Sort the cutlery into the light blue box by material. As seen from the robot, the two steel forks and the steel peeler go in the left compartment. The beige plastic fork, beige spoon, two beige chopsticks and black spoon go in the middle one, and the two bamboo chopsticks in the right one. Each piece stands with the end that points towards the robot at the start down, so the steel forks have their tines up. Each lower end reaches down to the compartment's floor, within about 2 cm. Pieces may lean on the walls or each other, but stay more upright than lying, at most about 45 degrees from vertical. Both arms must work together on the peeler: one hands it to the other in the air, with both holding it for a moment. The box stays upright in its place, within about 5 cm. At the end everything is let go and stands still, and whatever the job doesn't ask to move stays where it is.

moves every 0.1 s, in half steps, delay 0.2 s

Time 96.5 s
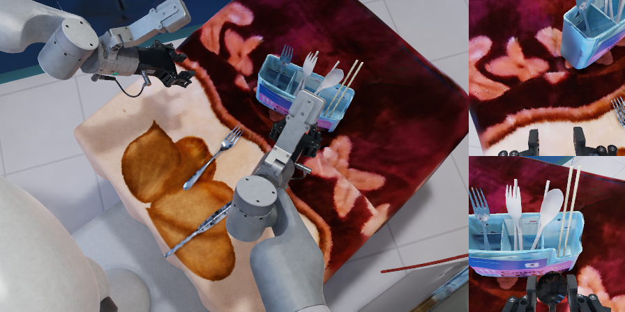C573 R531704334544552573587496451028e526641214 L474711363561574529542500409033e359642360

R498466528532506489500
R501470530531508487500
R504470536533508486500e476546527
R505482551531508487500e467556543
R512492561531508487500
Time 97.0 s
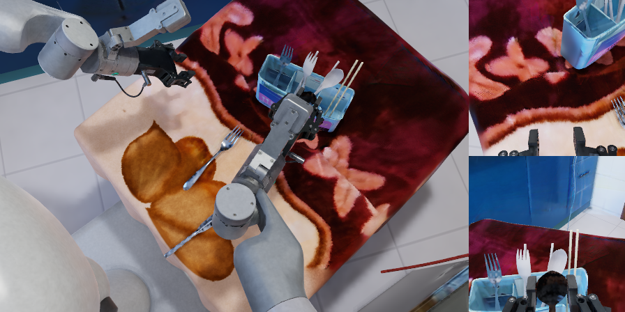C573 R531693342553520582584500445028e522649220 L474711363561574529542500409033e359642360

R508522558526506490500
R510552548517506494500
R507556537509504496500
R502560519
R504568505498502501500
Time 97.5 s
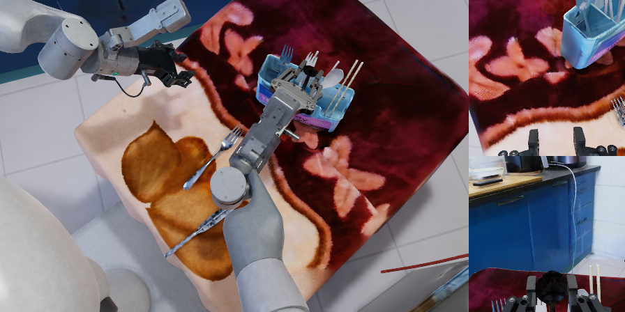C573 R533698356558498581581505442028e513660232 L474711363561574529542500409033e359642360

R502564499495502503500
R505552506486500507500
R507546510480500510500e493506499
R512534510482502509500e496504500
R509522505488502508500
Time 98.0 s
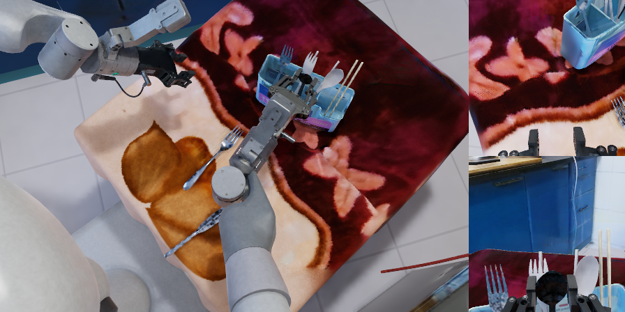C573 R533712358558507581581503442028e507665237 L474711363561574529542500409033e359642360

R505518506490500507500
R505516506489500505500
R507514505491502504500
R507512505491502504500
R507514505491500504500
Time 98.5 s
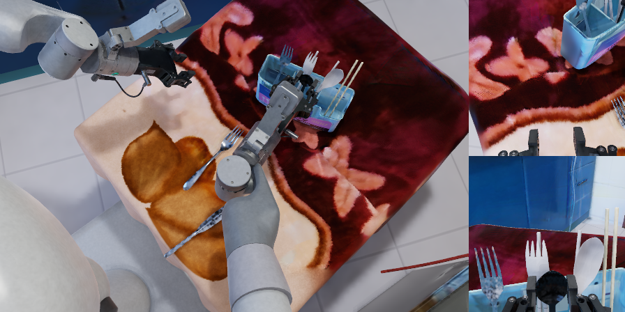C573 R534717360557519580581501441028e507665237 L474711363561574529542500409033e359642360

R507512505494500505500
R507512505494502505500
R504508505495502503500
hold
hold
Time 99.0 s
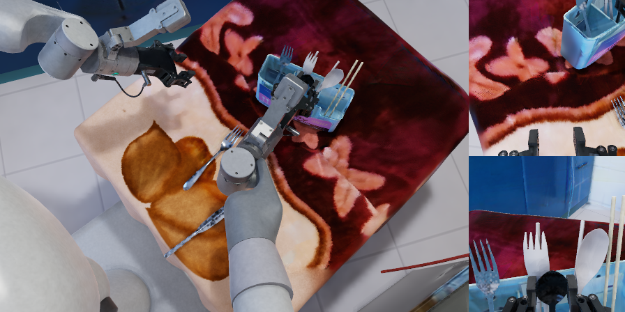C573 R535720361557526578581500441028e507664239 L474711363561574529542500409033e359642360

R504500498
R504500498
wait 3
R502500499500500500514
R502500499500500500511
R500500500500500500508
R500500500
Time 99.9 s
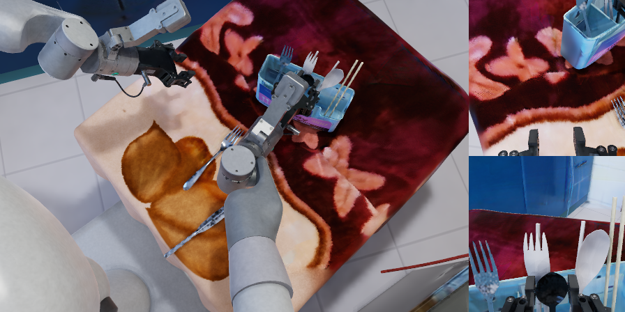C573 R536720361557526578581500441038e507664239 L474711363561574529542500409033e359642360

hold
hold
R482490477
R466480454
R457476443
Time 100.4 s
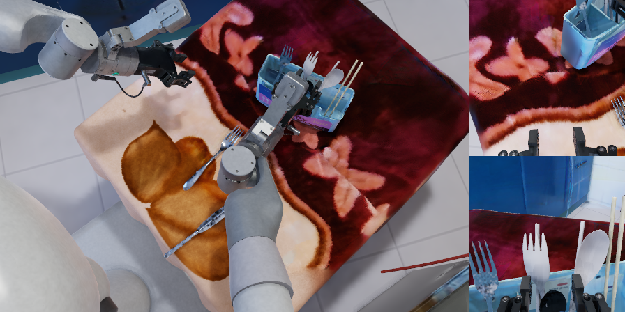C573 R535719359558526577580500440038e508664237 L474711363561574529542500409033e359642360

R468484462
R466496461495500507500
R456502450489502510500
R449504440488502512500e506508453
R463504460493502508500e499510465
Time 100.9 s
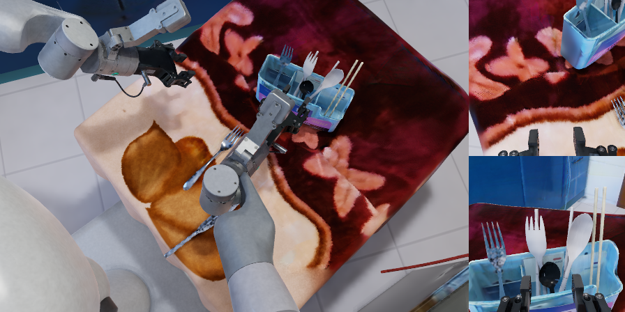C573 R526716347557531576580500439038e512662228 L474711363561574529542500409033e359642360

R466510461490504512479
R458518454484506517479
R452520448482506518485
R450520449482504518500
R452522448483506520500e487518469
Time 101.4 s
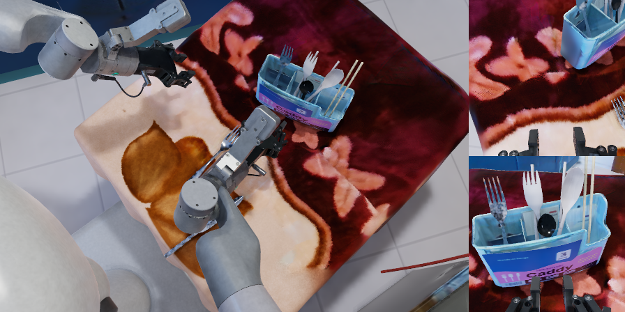C573 R516719335556547568577502436018e513664220 L474711363561574529542500409033e359642360

R456520450485506519500e483522470
R452524448483506520500
R451522446482506518500
R453520449482506518500
R453520449483506520500e481520478
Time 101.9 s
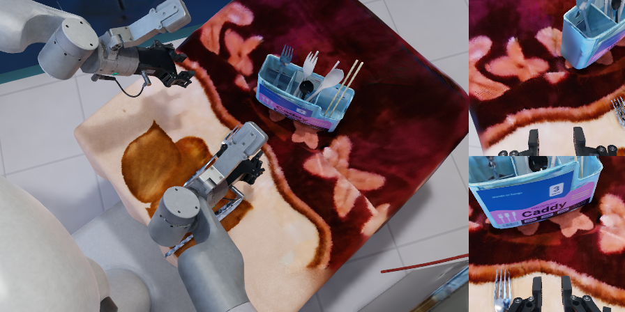C573 R505725322550566556572503431018e510667215 L474711363561574529542500409033e359642360

R452520448483506520500e475524476
R452524448483506520500
R453522449482506518500
R454520447482506518500
R453520449482506518500
